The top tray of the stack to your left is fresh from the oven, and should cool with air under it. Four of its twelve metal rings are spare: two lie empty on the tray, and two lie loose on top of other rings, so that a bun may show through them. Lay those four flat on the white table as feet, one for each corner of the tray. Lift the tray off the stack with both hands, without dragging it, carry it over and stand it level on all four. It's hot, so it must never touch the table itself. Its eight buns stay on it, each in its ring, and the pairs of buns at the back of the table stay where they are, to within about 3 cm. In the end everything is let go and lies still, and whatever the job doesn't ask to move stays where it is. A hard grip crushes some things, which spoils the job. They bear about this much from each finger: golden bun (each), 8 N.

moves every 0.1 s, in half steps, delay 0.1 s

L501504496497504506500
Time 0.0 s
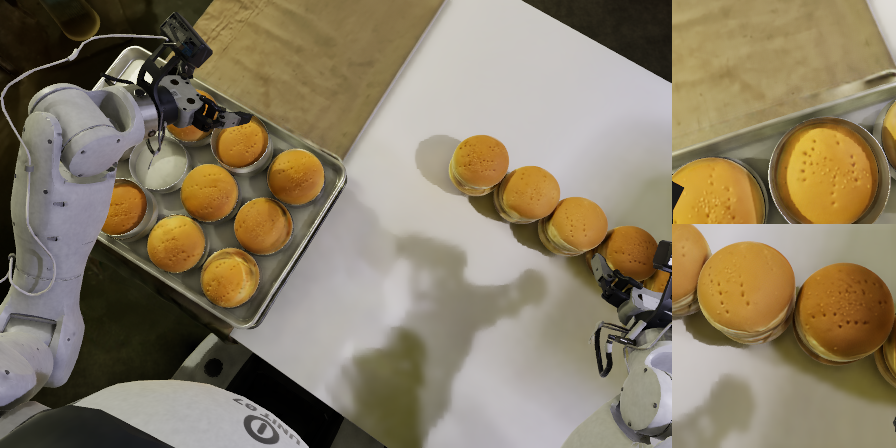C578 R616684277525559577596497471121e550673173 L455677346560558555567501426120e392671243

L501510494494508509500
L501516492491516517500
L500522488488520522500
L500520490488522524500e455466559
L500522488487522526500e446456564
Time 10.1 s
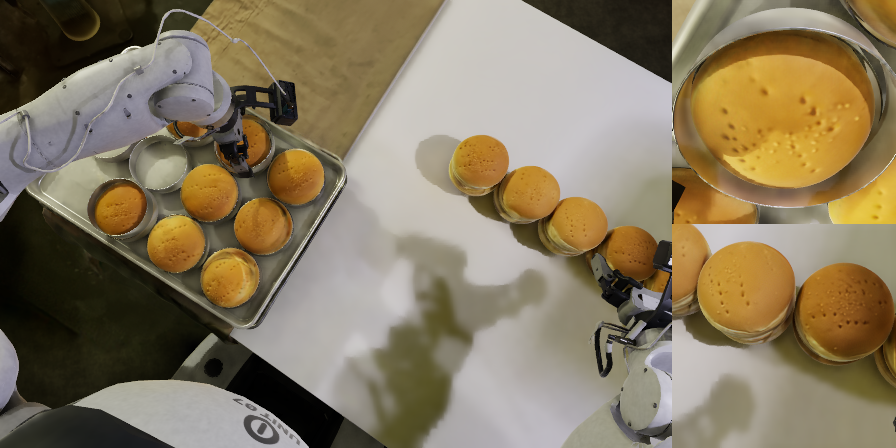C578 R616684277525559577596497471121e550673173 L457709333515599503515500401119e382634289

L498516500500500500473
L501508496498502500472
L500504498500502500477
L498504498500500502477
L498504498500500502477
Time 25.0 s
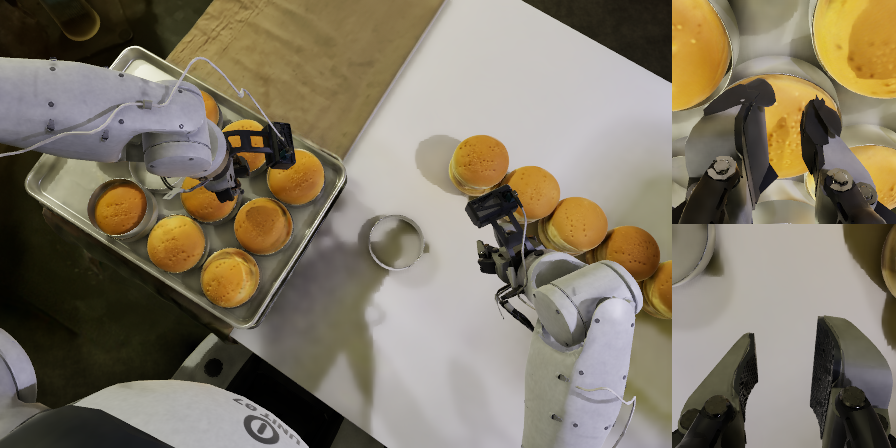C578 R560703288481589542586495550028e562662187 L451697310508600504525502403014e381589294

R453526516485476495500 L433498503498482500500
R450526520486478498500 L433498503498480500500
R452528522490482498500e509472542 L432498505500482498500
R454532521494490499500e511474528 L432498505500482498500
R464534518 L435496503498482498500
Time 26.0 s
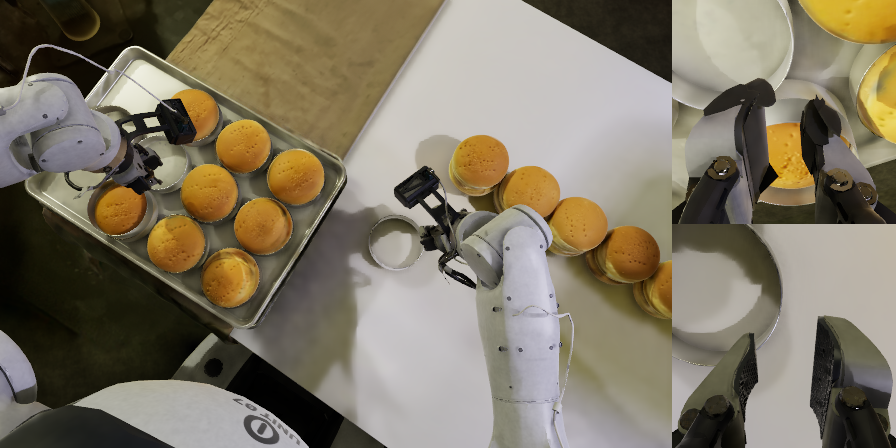C578 R540720299477592531578499563028e559658200 L415697313507600505554501416014e351609265

R486520512 L440498508500482498500e478510450
R491510507 L455500502500488500500
R495504503 L465500502500492500500
L467498504
L467500504500494500500
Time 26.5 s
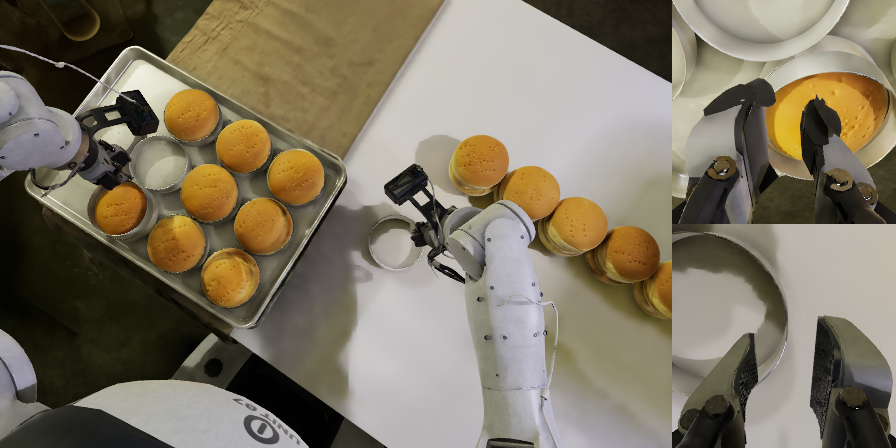C578 R538722300477592531578499563028e558658202 L405696314507600506560501420014e348612256

L473500504e494492487
L481498503e495486491
L484500501
Re510492500 L487500502
Re510492500 L487500502
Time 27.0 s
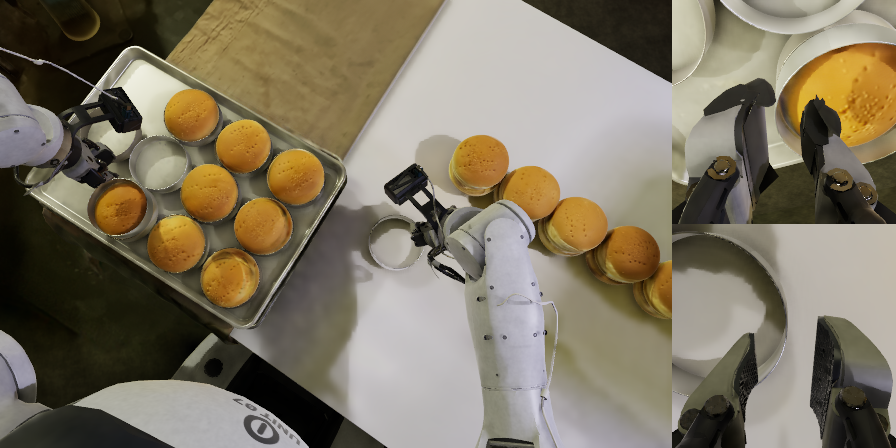C578 R538722300476592531578499563028e558658203 L400697315507600506562500421014e347612252

R504500499 L486498502
L486498502
L491500503e498488498
Le499486504
hold
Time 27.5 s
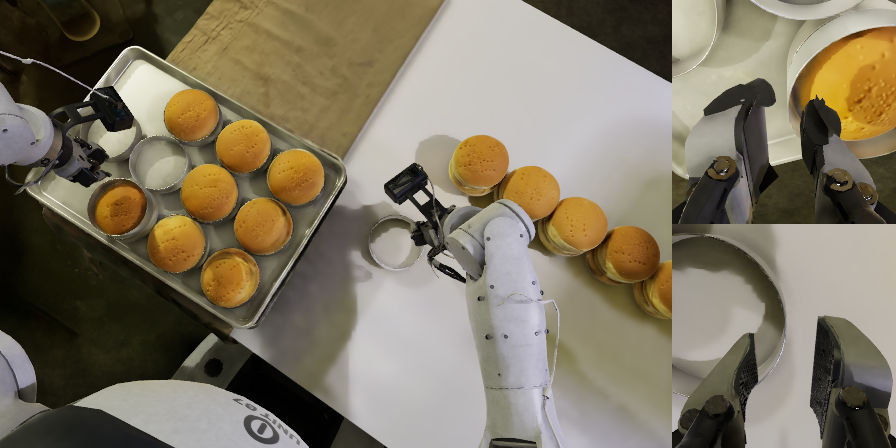C578 R538722300477592531578499563028e559657203 L397697315507600506562501421013e346611251

hold
hold
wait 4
R502506500 L493508495
R502512502 L486518487
R502524500 L481528483
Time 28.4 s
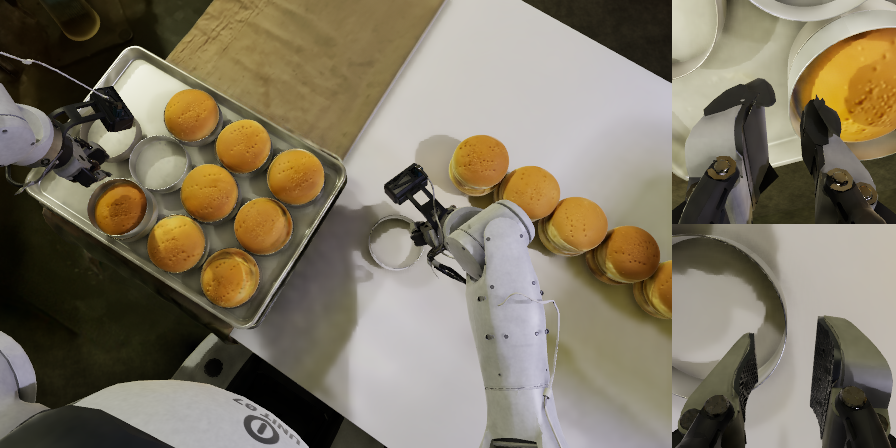C578 R539723300477592531578499562028e559657203 L396698315507600507562501422013e346611251

R498532500 L481534481
R496534497 L486532487
R496534497 L491530492
R496530497 L494524499
R496526497 L494520501
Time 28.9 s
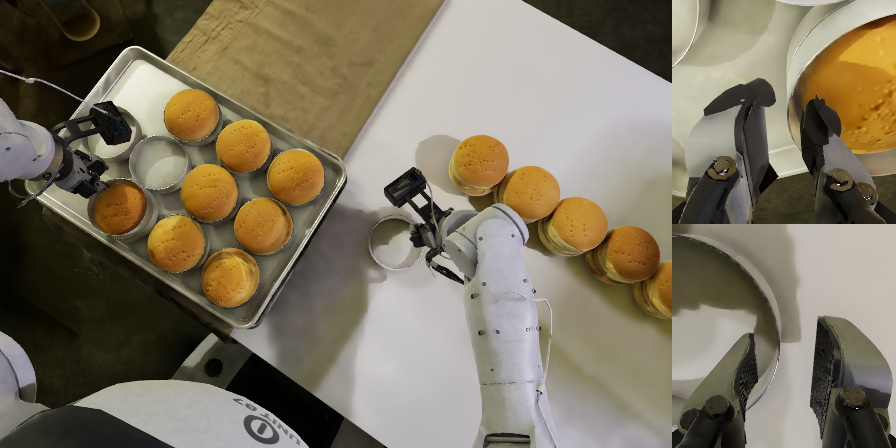C578 R539730301477592531578498562028e557658204 L394705312507600506562500422013e346610250

R496522497 L493518503e504488515
R496520497 L495518503e503488517
R496514497500500500473 L496510499498500500487
R496506497500500500473 L498504498498498500487
R498502498500500502485 L498502498500500500495
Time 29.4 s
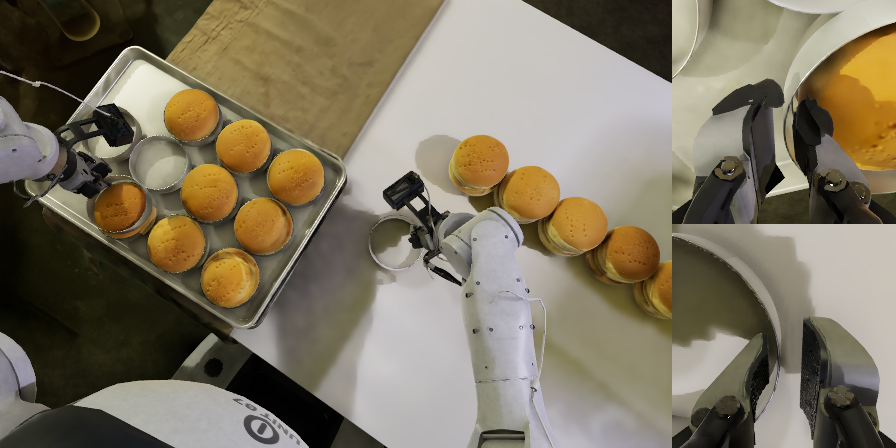C578 R539733301477592531578498562003e556658204 L393708313507600506562500422004e346609252

hold
hold
hold
R498488498 L498488498
R500474498 L498474498
R500452502 L502452502
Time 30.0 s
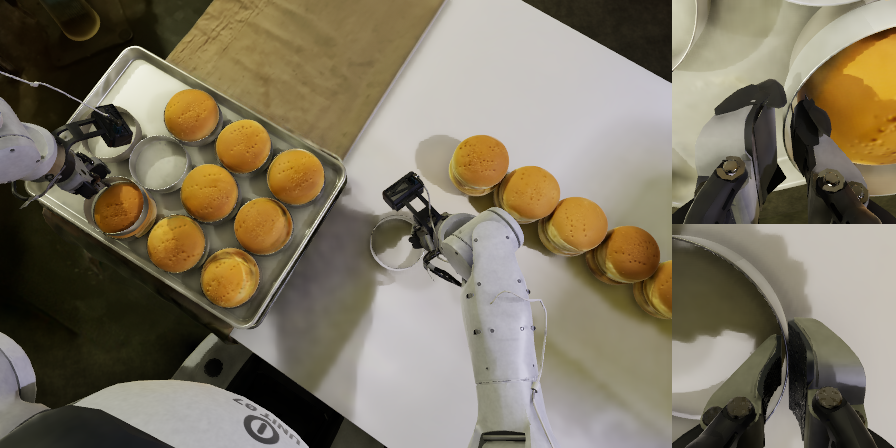C578 R538731300476592531578499562003e557658203 L392706313507600506562500422004e346609250

R501436504 L504438503
R501440506 L505444507
R501454504 L505456507
R502478502 L503476505e498488498
R501490504 L504492503e500488502
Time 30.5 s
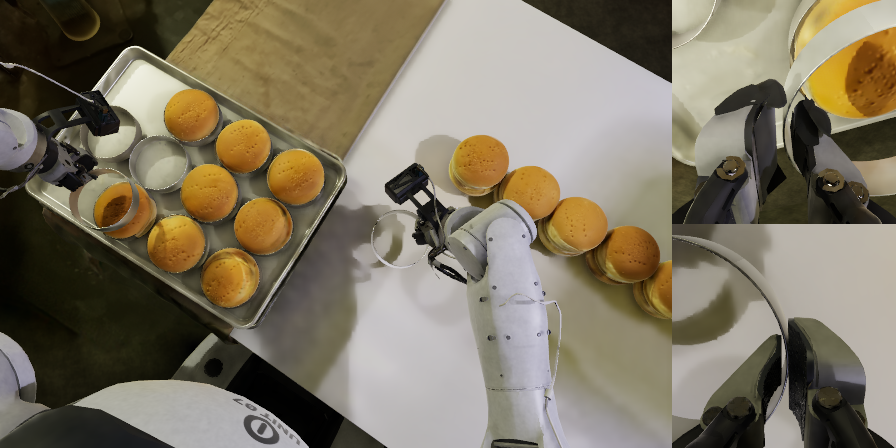C578 R538720300476592531578499562003e559657202 L393695313508600506562500422004e345610247

L500500500
hold
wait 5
R508500487 L516500499
R515500474 L531500497
R526504454 L552500495
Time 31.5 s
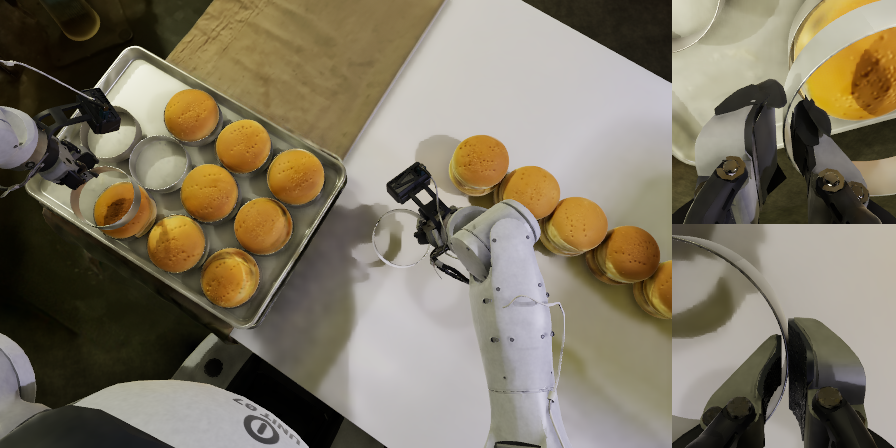C578 R540719297476592531578499562003e562657198 L397695313507600506563500422004e346608250

R532504441 L566500493
R538504433 L574498492
R536504433 L574500492e520480560
R533504435 L574500494e524478563
R535504435 L571502490
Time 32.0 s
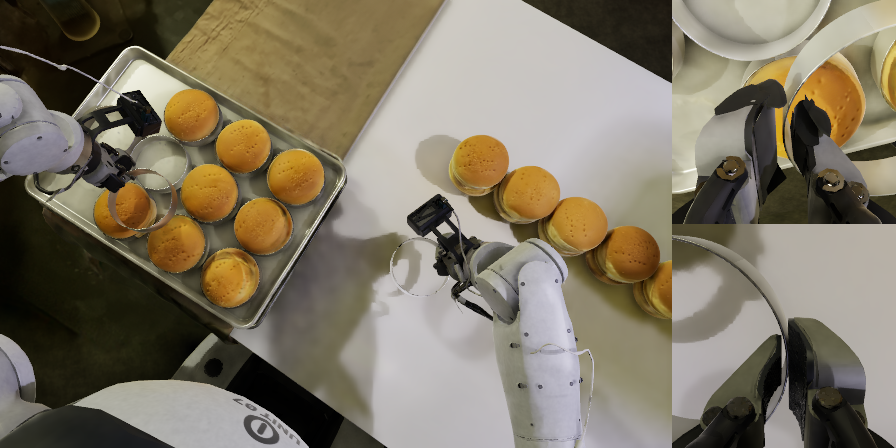C578 R550720282477592531578499562003e569657184 L415695312507600506563500422004e350605263

R535502435 L570500492
R536502433 L570500492
R534502433e527478436 L572500492
R534504433 L572500492
R536504433 L572500492
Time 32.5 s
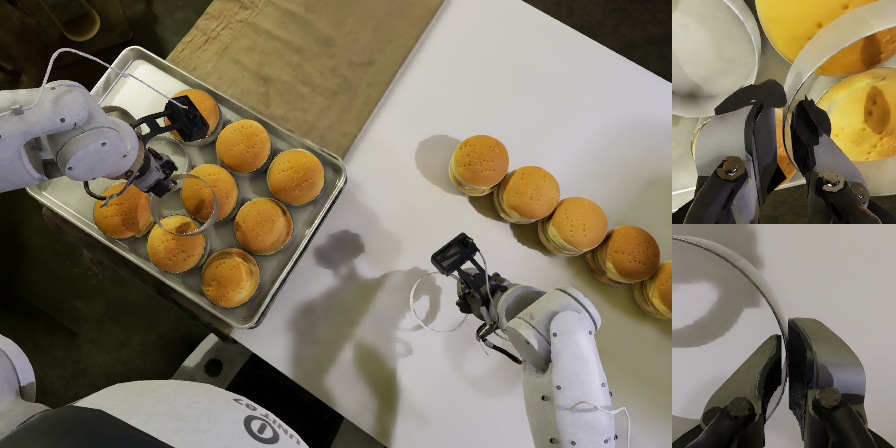C578 R558720268477592532578499562003e574653170 L431695310508600506563500422004e359602277

R534504433 L572500494
R536502433 L570502496
R536504433 L569500498
R536504433 L570500496
R536504433 L572500496e560512543
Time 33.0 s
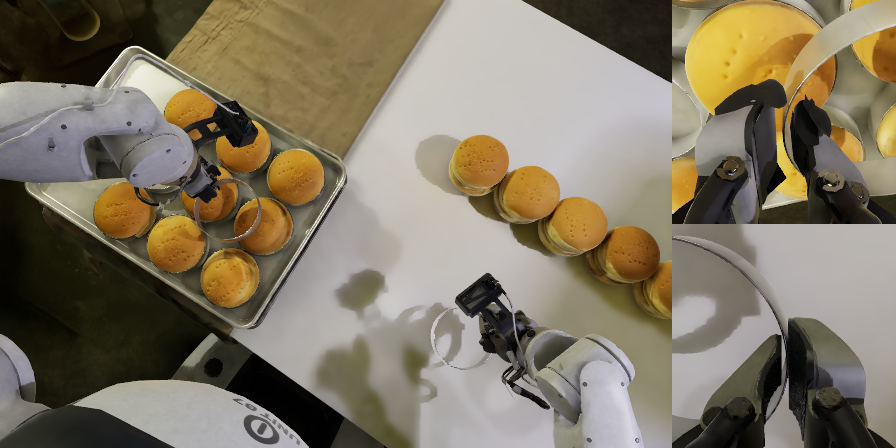C578 R567720252476592532578499562003e578645155 L449695308508600506562500422004e373600290

R536504431 L572502496e560516539
R536504431 L570502494
R536504431 L570500494
R534502431 L572500496
R534504431 L572502496
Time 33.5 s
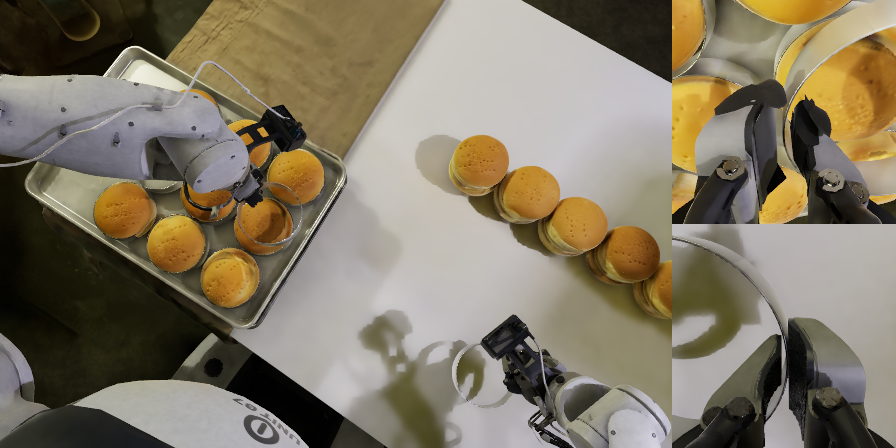C578 R576720236476592532578499562003e581634143 L467695307507600506562500422004e389602299

R536504431 L571500498
R536504431 L572502496
R538504429 L572504496e567524513
R536510429 L572510496e567528511
R534516429 L572514496
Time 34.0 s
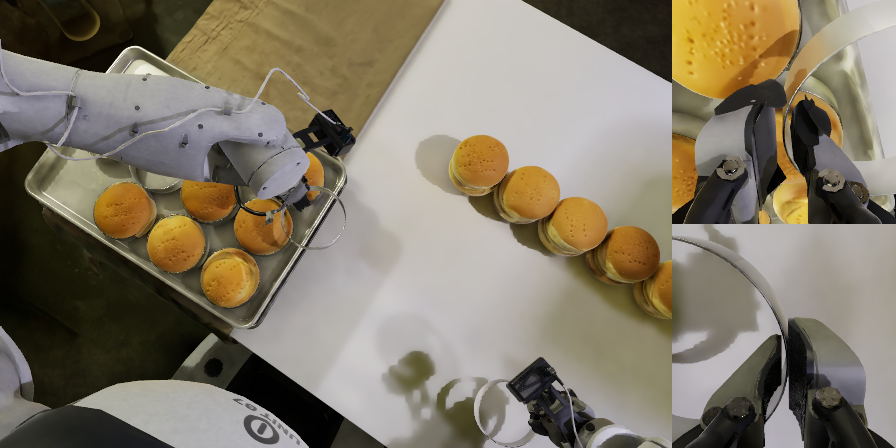C578 R585720221477592533578498562003e581622136 L486695305508600506562500421004e406606304

R530532434 L570516496
R529542440 L568520495
R515548458 L566526495
R506548475 L565528497
R497540491 L563532497
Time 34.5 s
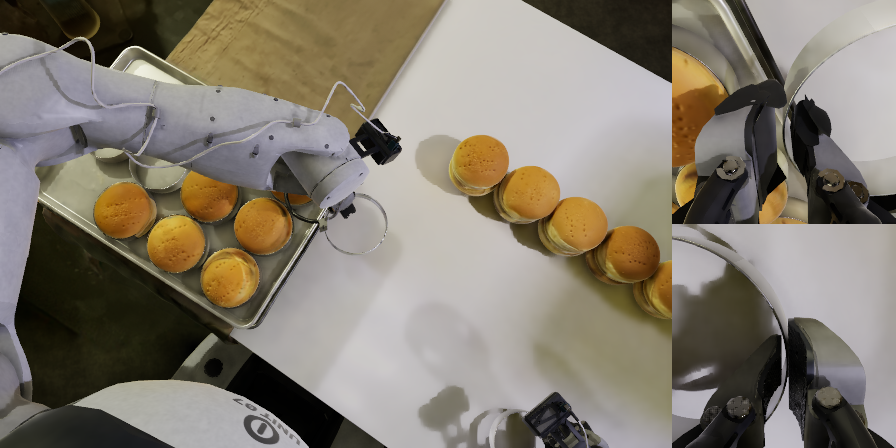C578 R592729210477592532578498562003e581619135 L503701304507600506562500421004e423611303

R497530495 L561536496
R496516497 L558544496
R496506497 L553548497
R496502497 L543556497
R496502497 L537562498
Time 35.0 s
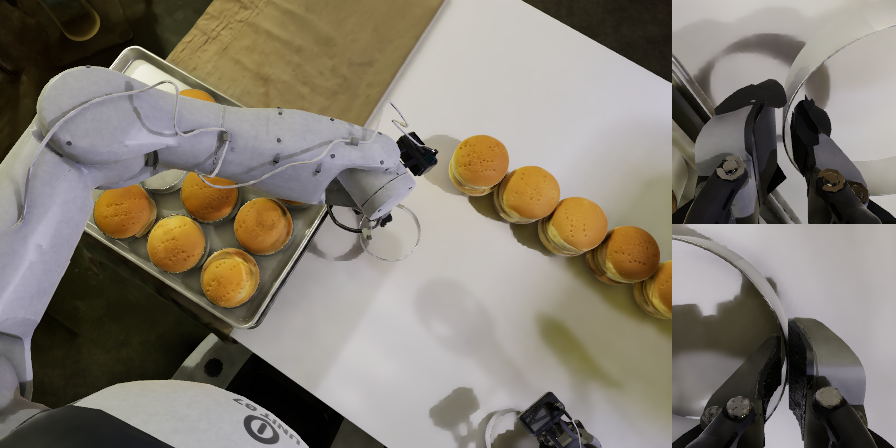C578 R592733210477592532578498562003e581623135 L518711303508600506562500421004e438619299

R496502497 L522570500e533554471
R496502497 L514572502e525556470
R496502497 L502566498
R496502497 L500556500
L498540502
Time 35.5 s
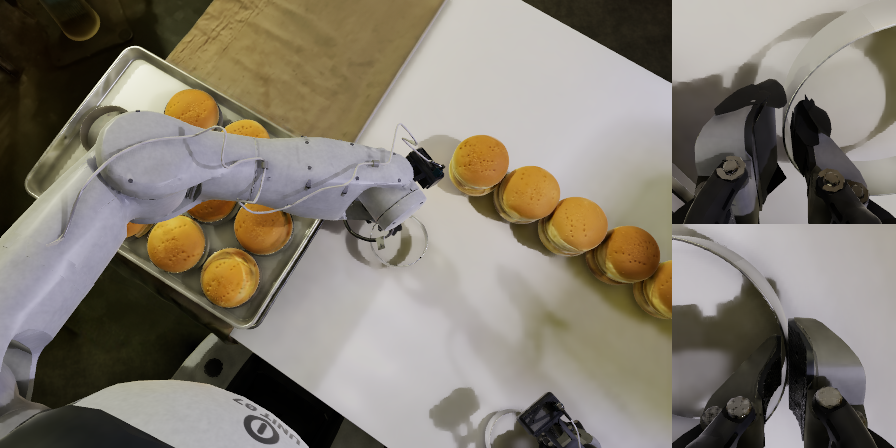C578 R591733209477592531578499562003e581623135 L522727302508600506562500421004e445629293

L496532501
R500500500500500498525 L498516502500498502519
R500500500500500498525 L497506504500498502519
R502500498500500500518 L497500504500500500515
hold
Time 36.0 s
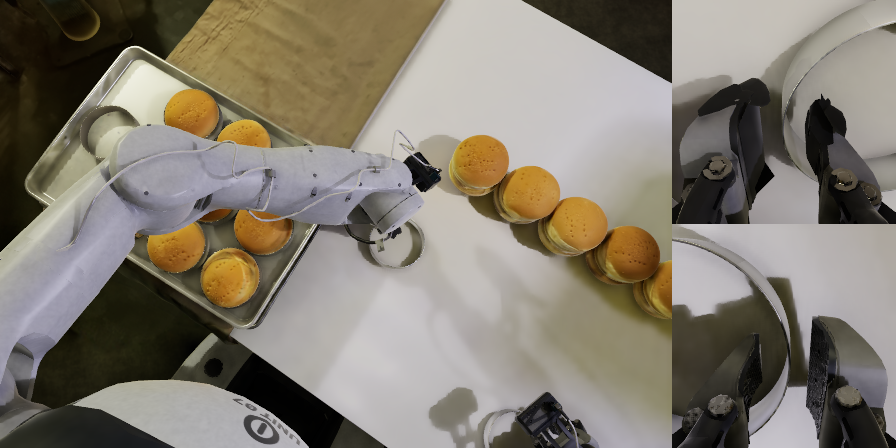C578 R591733209477592531578499562026e581623135 L521731302507600506562500422021e446632291

hold
hold
hold
R500486502 L500488502
R500472502 L500474500
R502452500 L502450500
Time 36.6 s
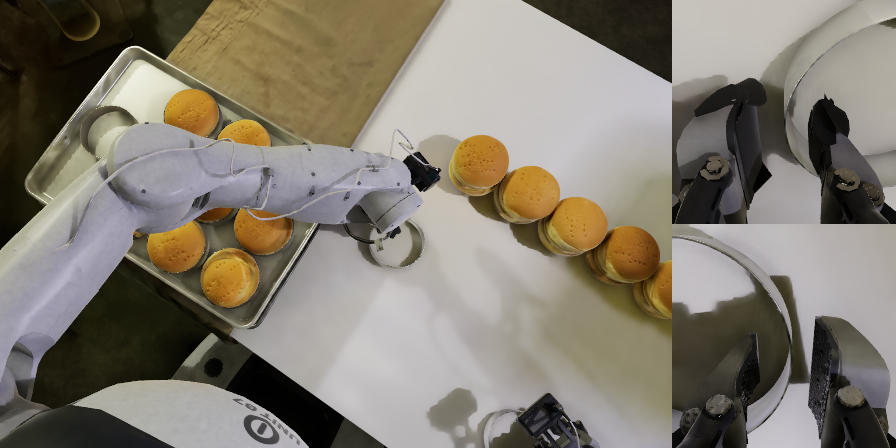C578 R591729209476592531578499562026e581619135 L521728302507600506562500422021e445630293

R504436501 L502434500
R504442501 L504442503
R504458501 L502456502
R502480500 L498478500
R502492500 L500492500
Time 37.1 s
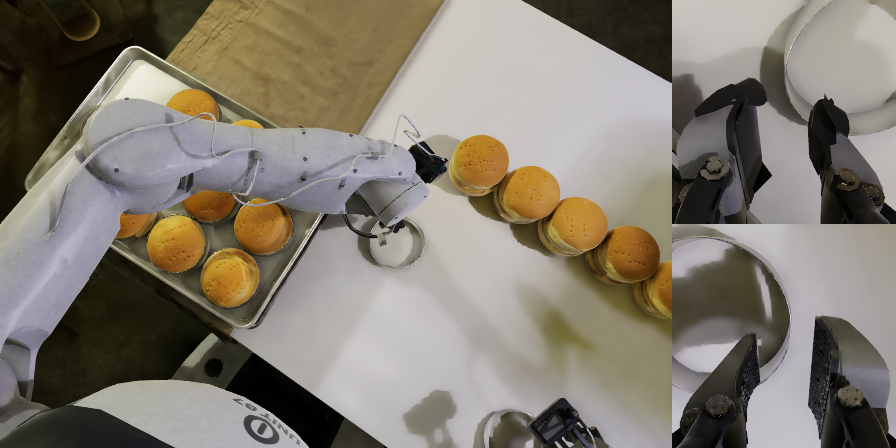C578 R591719209477592531578498562026e581612133 L521717303508600506562500422021e443625296

hold
hold
R497498508 L491488503500502500505
R491500515 L483478505500504500505
R483500530 L471462513502506498500
R477500539 L465450516502508498500
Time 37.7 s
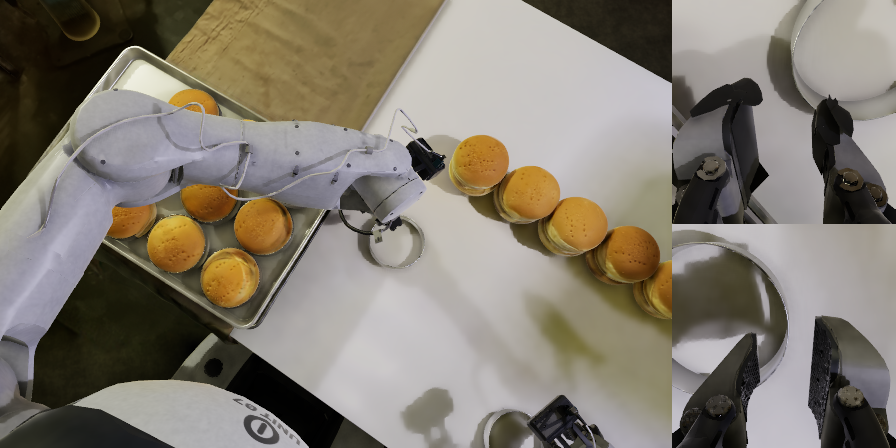C578 R590720211477592531578499562026e581613134 L518714303508600505560499420025e438621298

R474498546 L458444519502510498500
R474498548 L459444517501510496500
R473498550 L454450519501510496500
R473498552 L452454520503512496500
R473498552 L445462523503512496500
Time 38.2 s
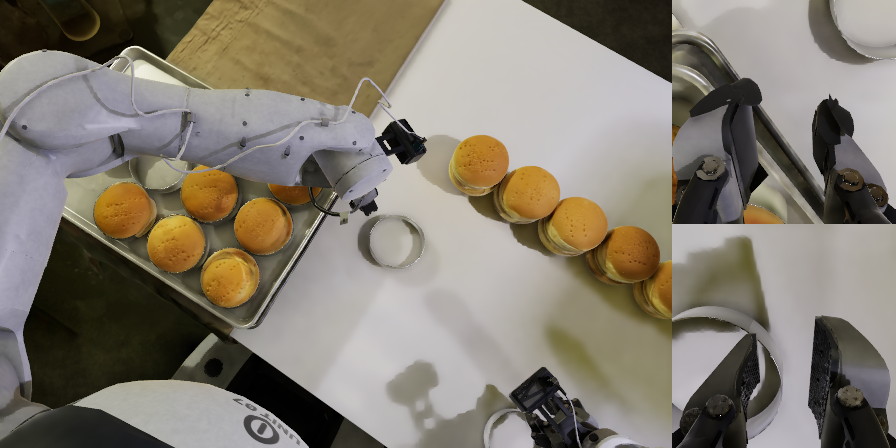C578 R583720222477592530578499562026e581622136 L507701308511599506553499415025e424614303

R473498550 L441470524502510498500e428488506
R473498550 L437480526502510498500e429496502
R473498550 L437486522499510496500
R473498550 L433496523500508498500
R472498548 L434500527502508498500
